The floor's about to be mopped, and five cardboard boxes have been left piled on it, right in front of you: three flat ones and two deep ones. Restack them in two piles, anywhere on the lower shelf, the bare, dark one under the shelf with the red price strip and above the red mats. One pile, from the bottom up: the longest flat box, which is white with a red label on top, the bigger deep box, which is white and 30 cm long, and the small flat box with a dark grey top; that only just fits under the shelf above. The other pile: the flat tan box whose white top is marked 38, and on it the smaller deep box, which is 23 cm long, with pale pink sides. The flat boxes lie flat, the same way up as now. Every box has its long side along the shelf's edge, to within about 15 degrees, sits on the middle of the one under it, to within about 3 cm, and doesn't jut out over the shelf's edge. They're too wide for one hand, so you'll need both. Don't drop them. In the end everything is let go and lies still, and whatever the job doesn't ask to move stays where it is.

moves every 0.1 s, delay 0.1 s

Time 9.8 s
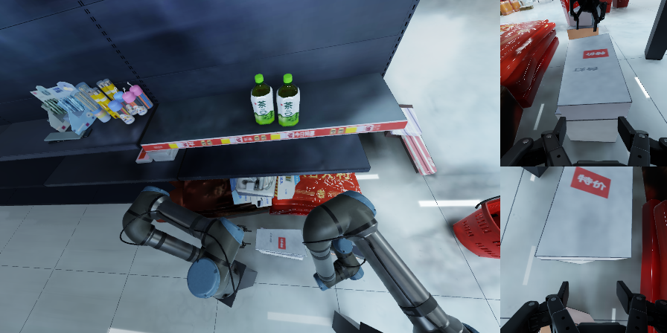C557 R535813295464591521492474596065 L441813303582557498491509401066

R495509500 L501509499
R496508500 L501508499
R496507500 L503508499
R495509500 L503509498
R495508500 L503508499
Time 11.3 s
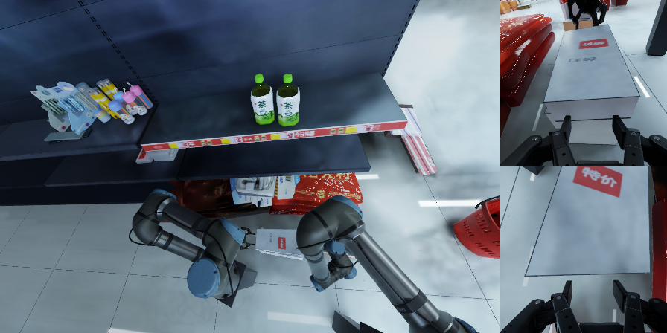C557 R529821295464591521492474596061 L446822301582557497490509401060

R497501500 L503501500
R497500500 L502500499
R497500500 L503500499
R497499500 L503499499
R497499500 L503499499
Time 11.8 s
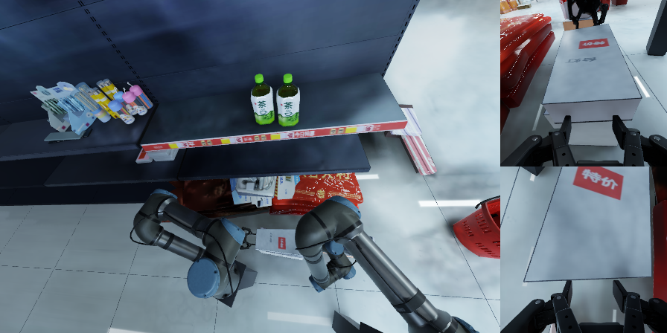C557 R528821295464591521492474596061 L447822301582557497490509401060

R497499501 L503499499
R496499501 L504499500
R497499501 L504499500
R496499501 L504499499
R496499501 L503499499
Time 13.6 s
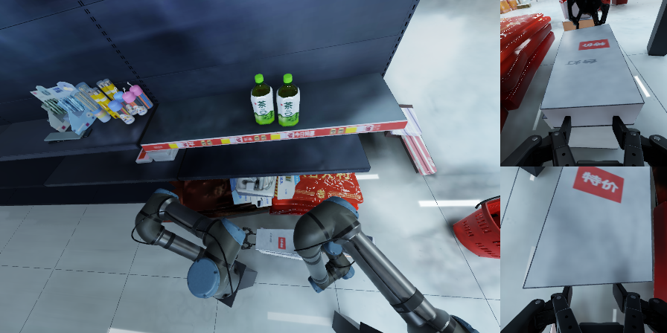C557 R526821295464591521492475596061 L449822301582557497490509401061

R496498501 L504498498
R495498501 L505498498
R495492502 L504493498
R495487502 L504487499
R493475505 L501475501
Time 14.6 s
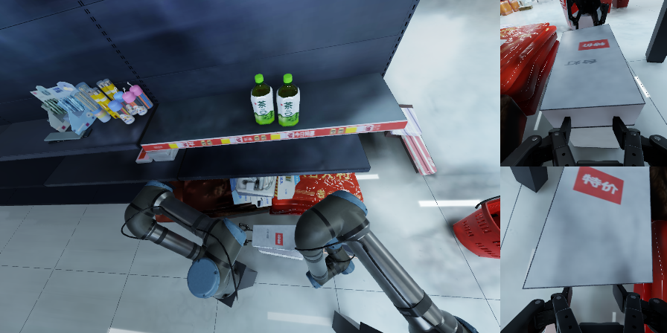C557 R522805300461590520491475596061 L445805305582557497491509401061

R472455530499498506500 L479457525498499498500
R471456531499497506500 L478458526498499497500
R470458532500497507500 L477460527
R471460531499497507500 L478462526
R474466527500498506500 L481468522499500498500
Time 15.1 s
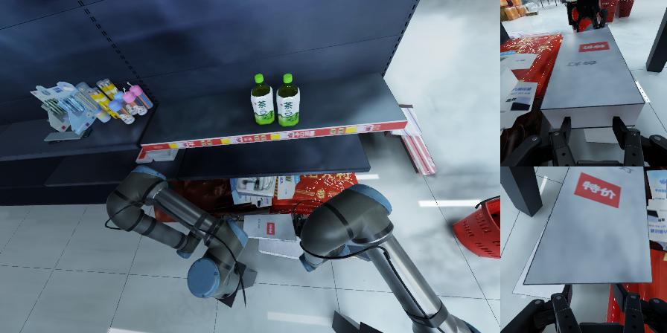C557 R511786313453587516490476597061 L434787317584555497492507401061

R478471522499498505500 L485473518
R484479515500499503500 L490482512
R488484511 L494486509
R492491506 L498493504
R494494504 L500496501
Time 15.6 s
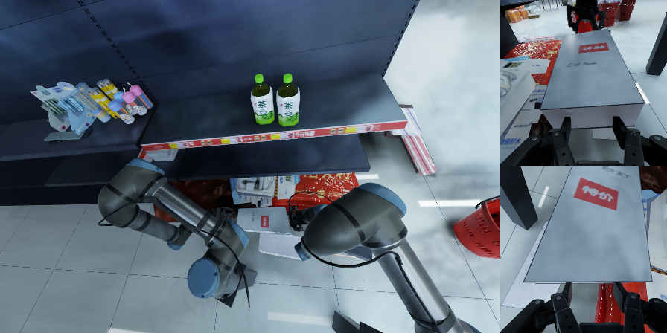C557 R504777320449585514490477597061 L427777324584554497492507401061

R496497501 L502499499
R496497501 L503499499
R496497501 L503499499
R496497501 L503499498
R496497501 L503499498
R496497501 L503499498
R493493504500499502500 L501495501499499499500
R489490507 L500492504
R483481513500498504500 L494484510
R480476517500498504500 L490479515499500498500
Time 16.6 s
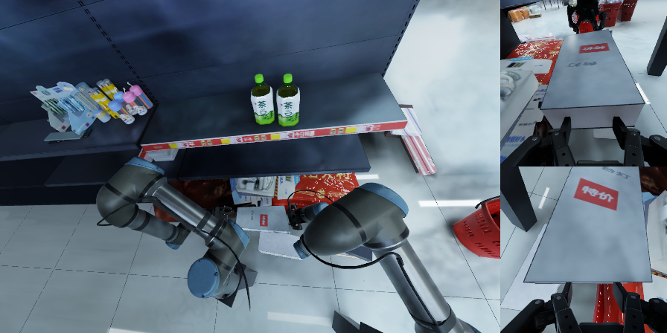C557 R503775322448584514490478597061 L426775326584554498493506400061

R473466524500498506500 L483469522
R470461529500498506500 L480464526499500497500
R467456532499498507500 L477459529
R467455532499498506500 L477459529498500497500
R467455531499498506500 L477458529498500498500
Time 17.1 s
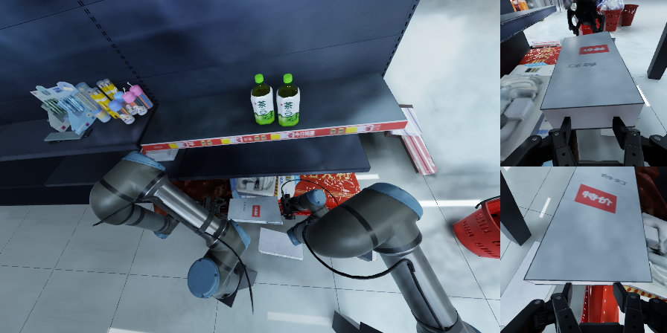C557 R492761334442581511489478597061 L416761337585552497493506400061

R466454530500498507500 L477458529498500497500
R466453529499498507500 L478457529
R467452529499498507500 L478457529
R469453528499498506500 L480457527499500498500
R469454527500498506500 L480458526
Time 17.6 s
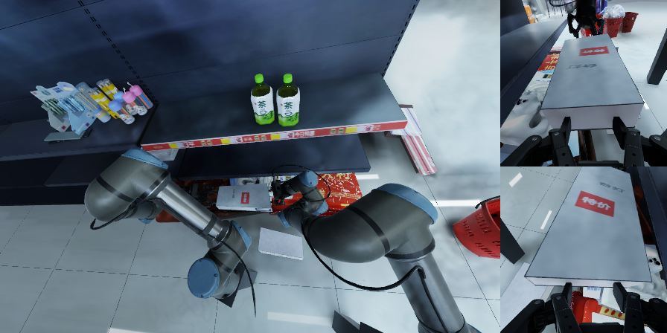C557 R479743348435576509489480597061 L404742351586550497494505400061

R474460522500498505500 L485464522498500497500
R477464518500499505500 L488470519
R483474511500499504500 L494479512
R486479507500499503500 L497484508
R490488502 L501492503
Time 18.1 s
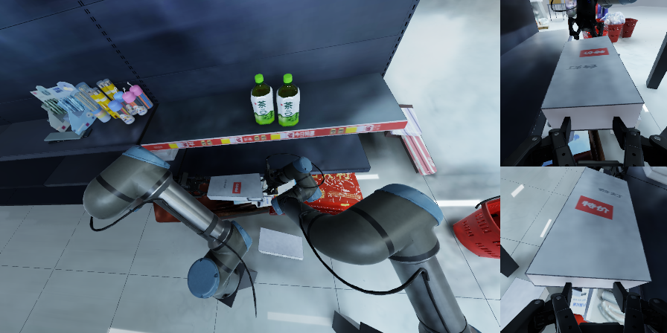C557 R471729357431572507490480597061 L396729361587549496494503400061

R492491500 L503496501
R493494499 L505498499
R494494499 L505499499
R494494499 L505499499
R494494498 L505499499
R493494498 L505499499
R493494498 L505499499
R493491502 L504498503
R493488506 L504497507
R493489510 L503498510499500500500
R494492511 L503499510
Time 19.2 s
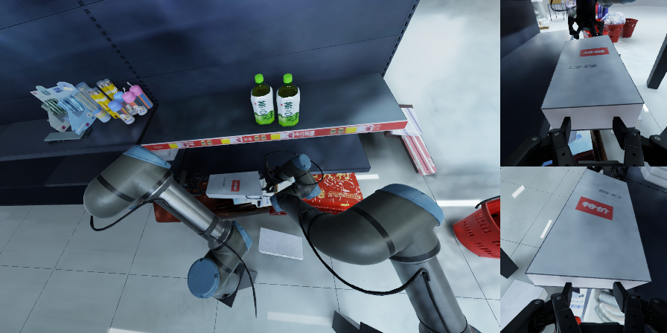C557 R471726359431572507489480597061 L395727363587549496494504400061

R494495512500499500500 L503500512500500501500
R495496513 L503500514
R495497514 L502499515500500501500
R495497514 L502499515
R494497514501500500500 L502499514499500501500
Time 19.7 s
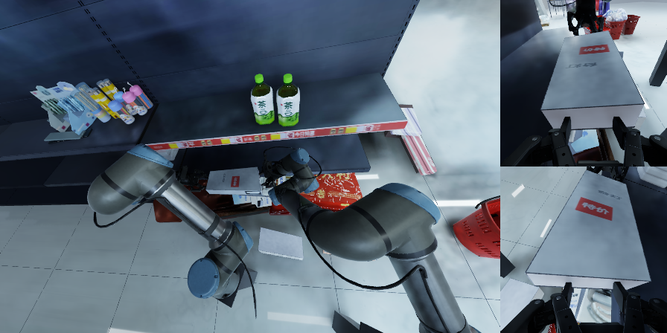C557 R470725366431572507489480597061 L394727369586551497494504400061

R494497514 L502500514
R494498514 L502500514
R494498514 L502500515499500500500
R495498514500499500500 L502500515499500501500
R495497514 L502500515
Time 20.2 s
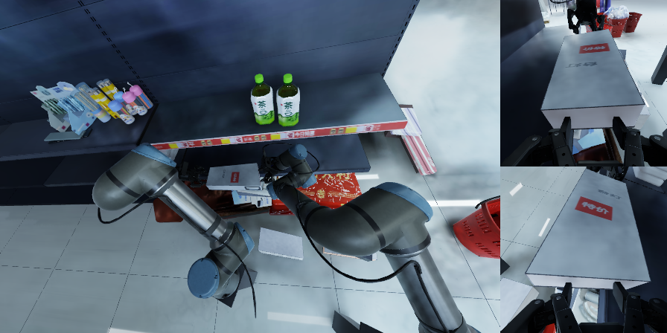C557 R469725373432573508489480597061 L394727376585553496494503400061

R494497514 L502500514
R494498514500500500500 L502500515500500500500
R494498514 L502500514
R494498514 L502500515500501501500
R494498514 L502500515
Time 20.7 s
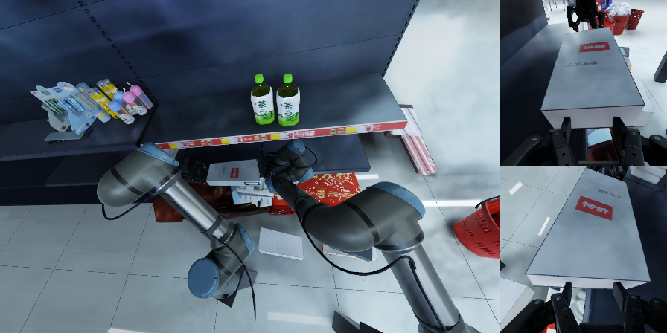C557 R469725380432573508489480597061 L393727383584554497494503400061

R494498514500499500500 L502500515
R494498513 L503500514499500500500
R494498513 L503500514
R494499513500500500500 L503500514
R493498514 L502501515499500500500
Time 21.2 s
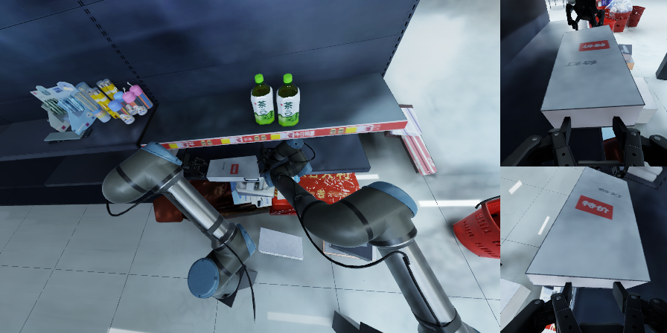C557 R468726387433574507489480597061 L392727390583556496493503400061

R494499514 L502500515
R494499514 L502500515
R494499514 L502500514
R494498514 L502501514500500500500
R494498514500499500500 L502501514
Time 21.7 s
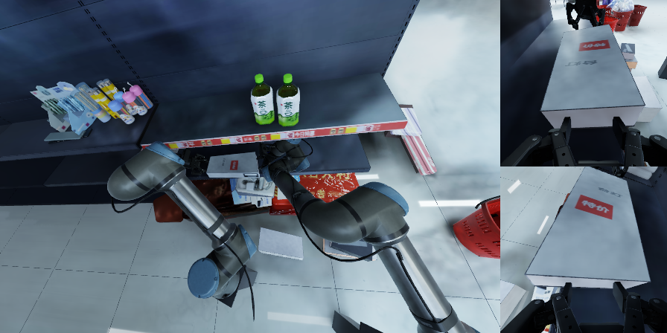C557 R467726394433574508490481598061 L391727397582557496493503400061

R494498513 L503501515
R493499513 L503501515
R494499513 L503500515
R500500500 L500500500
R500500500 L500500500500500500500
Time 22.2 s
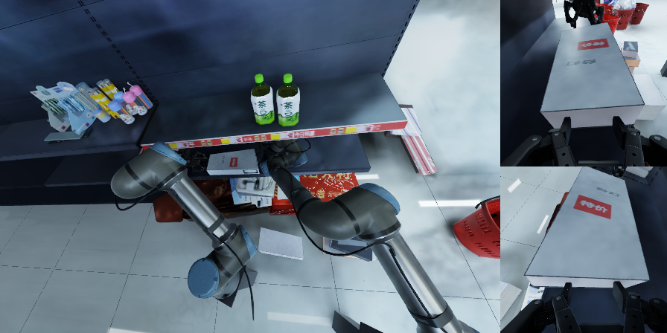C557 R466726400434575507489481598061 L390728403582557496493503400061

R500499498 L498501492
R498496504 L496500499
hold
hold
R499497500
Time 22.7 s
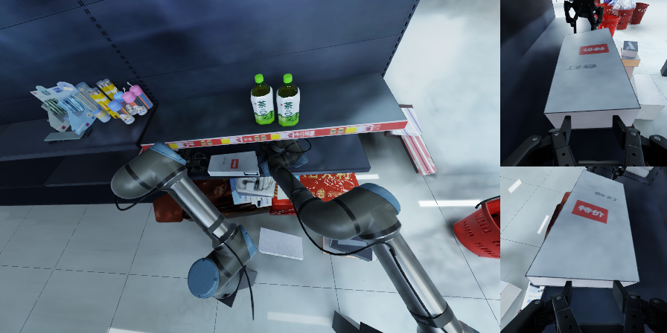C557 R467727400434574507489481597061 L390729402582557497494503400061

R499498500
R499498500
R499498500
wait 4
R502503498500500499500 L498502501
R504506496 L496504501499500500500
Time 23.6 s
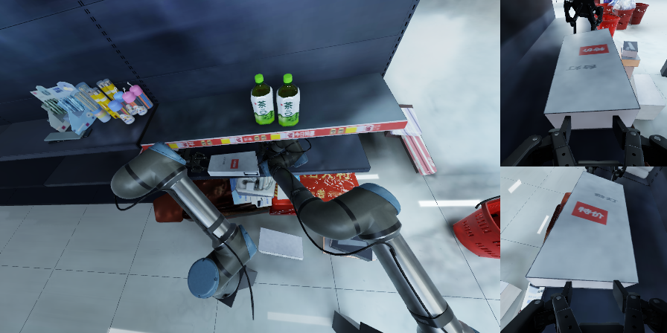C557 R467726400433574507489481597061 L390728402582557497493503400061

R504511496 L496507500
R502513498 L498510499
R500512500 L501509499
R500513499 L502507499
R497508499 L504504499
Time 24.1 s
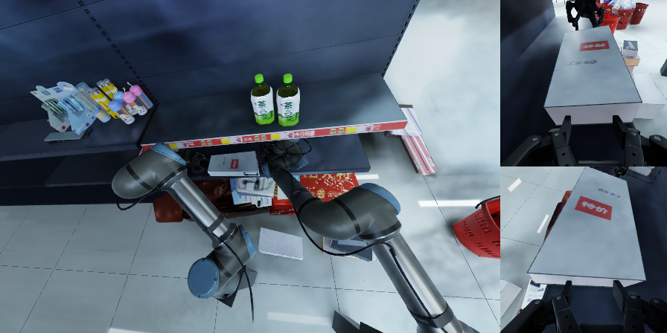C557 R467730399434575507488480597061 L389731402582557496494503400061

R495504499 L506503499
R495503499 L505503499
R496503498 L505502499
R497501498 L504500499
R497499498 L503498499
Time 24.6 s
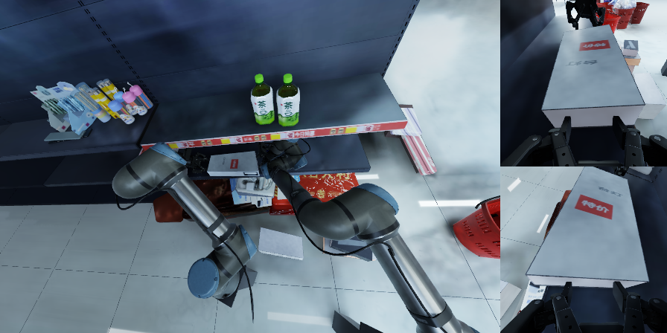C557 R466730399434575508489480597061 L390731402582557497494503400061

R498498503 L503497504
R498497508 L503497509
R498498509 L503498509
R500502507 L504501508
R499503507 L504502508
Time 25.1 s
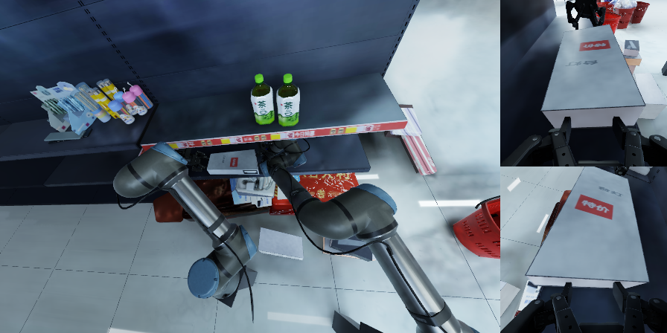C557 R466729401434575508489480597061 L390730405582558497494503400061

R499502508 L504503509
R499503506 L504503506
R499502505 L504502505
R499503505 L504502506
R499502505 L504502506
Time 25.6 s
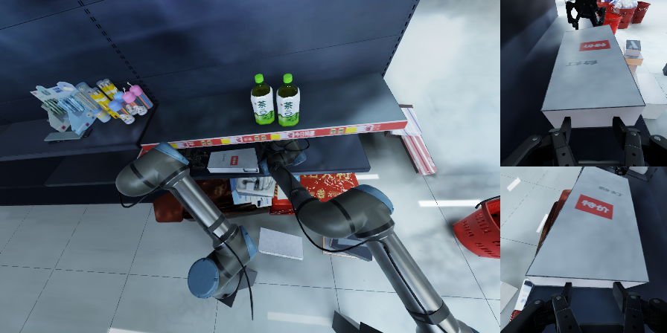C557 R466729404434575508489480597061 L390730408582558497494503400061

R499503504 L504503506
R499502504 L504502505
R499502502 L504502503
R499503502 L504502502
R499503502 L504503502
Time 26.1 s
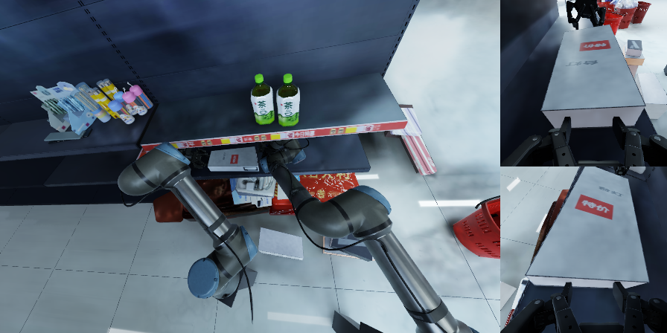C557 R466729407434575508489480597061 L390730410582558497494503400061

R499504503 L504503503
R499503502 L503503503
R499503502 L503503503
R499503502 L503503503
R499503502 L504503503
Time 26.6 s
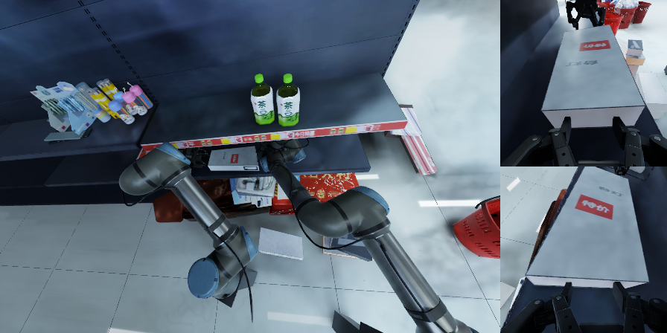C557 R466730408434575508489480597061 L390730412582558497494503400061

R499503501 L504503502
R499504500 L504503501
R499504500 L503504501
R499504500 L503504501
R499504500 L503504501
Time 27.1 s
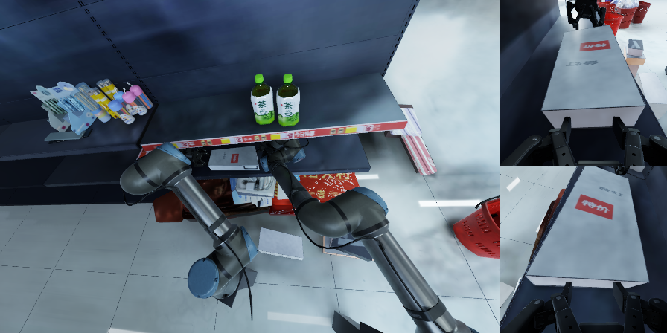C557 R466730409434575508489480597061 L390731413582558496494503400061

R499505500 L504504500
R499505499 L504504500
R499505499 L504504500
R499505499 L504505499
R499504499 L504504499
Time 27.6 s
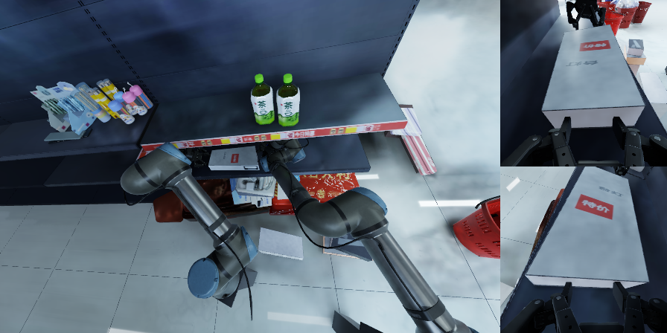C557 R466731409434575508489480597061 L390732413582558497494503400061

R499504498 L504503499
R499504498 L503503499
R499504498 L503503499
R499503498 L503503499
R499503498 L503503499
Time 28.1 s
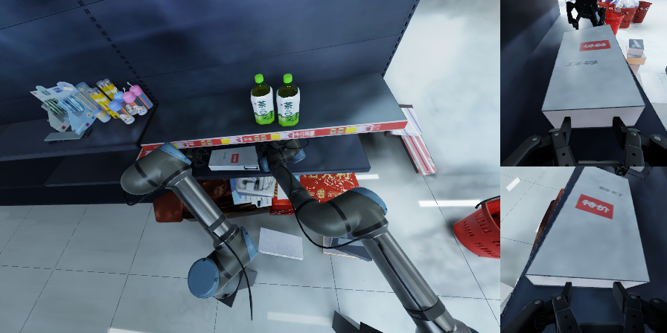C557 R466731409434575508489480597061 L390732413582558497494503400061

R499503498 L503503499
R499503499 L503503499
R499503499 L503503499
R503503499 L499503499
R507503499 L495503500
R514498500 L488498500
R520491503 L482492500
R516491503 L486493495501499500500
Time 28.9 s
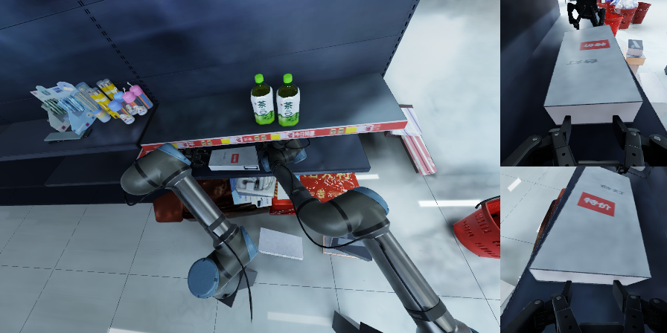C557 R469731409434575507488480597061 L388731413582557496494503400061

R509496501 L493498491502498500500
R503500500 L498501487503498499500
R503501500 L498500487503498499500
R502501501 L499500486503497499500
R502501501 L499500486503497500500
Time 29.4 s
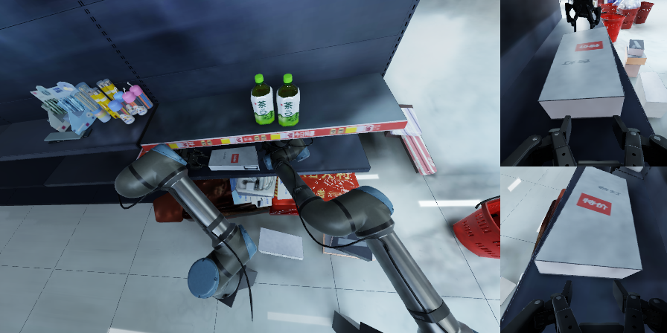C557 R471729409434575507488480597061 L385730409583556501496506400061

R506495495503501503500 L498493482505495499500
R510490488505502507500 L497487479507494498500
R513481481507502510500 L496480473510492498500
R513478479507501512500 L496478471511491498500
R515477476508501513500 L496475468511490498500
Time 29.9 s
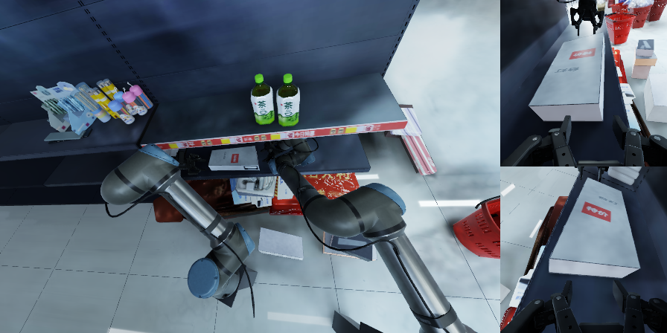C557 R475725405428568513492473596061 L384725399583554514506517402061

R516476476508501513500 L495474468511490497500
R516475475509502513500 L495474467512490497500
R516475476509502513500 L495474467512489497500
R516475475509502514500 L495473467512489497500
R517475475508501514500 L495473466512489497500
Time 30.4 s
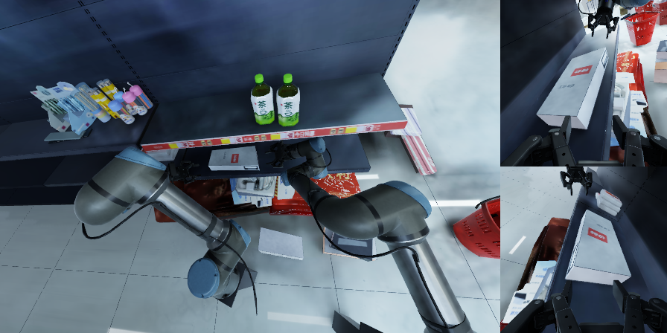C557 R482714393416548523501459591061 L381712384581545537523534409061

R515477476508501513500 L496475468511491498500
R514479479507501512500 L497477471510491498500
R510485485505501508500 L497484480507494499500
R508491490503501505500 L498490486505495499500
R504498496 L499496494
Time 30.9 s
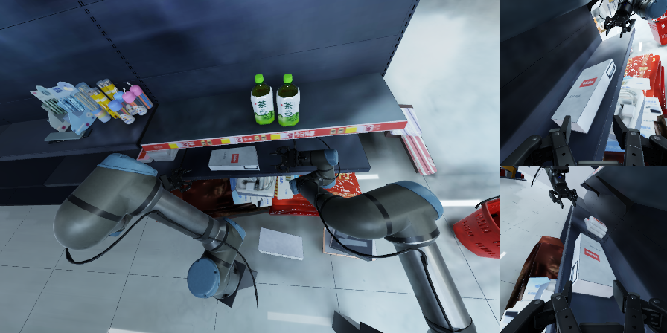C557 R488704384409530529511450586061 L380702372576535554536546419061

R502498499 L500499497
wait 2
R502503499499501499500
R508511494496503495500
R517524486492505490500
R527536473488506484500
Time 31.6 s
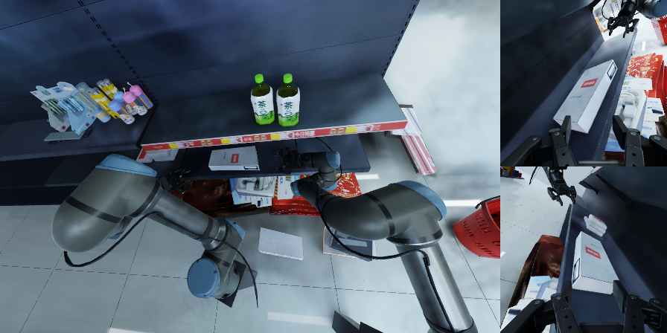C557 R490706382411533530512452587061 L379701371575534556537547420061

R537547458486507479500
R547553440484506475500
R555556423483504473500
R561554410482501473500
R563548404483498474500
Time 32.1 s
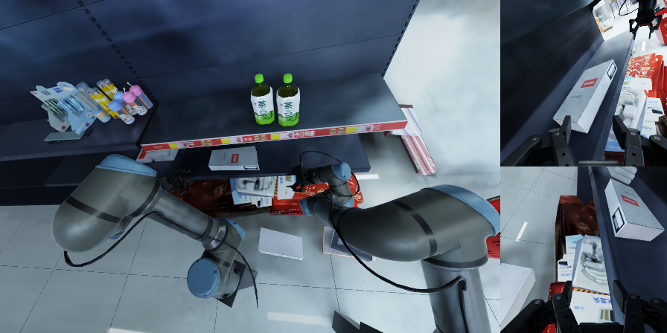C557 R510729356432569525506472596061 L379701371575534556537547420061

R558539408485497477500
R548528422488496482500
R531517449492497489500
R514507477497498495500
R504502495
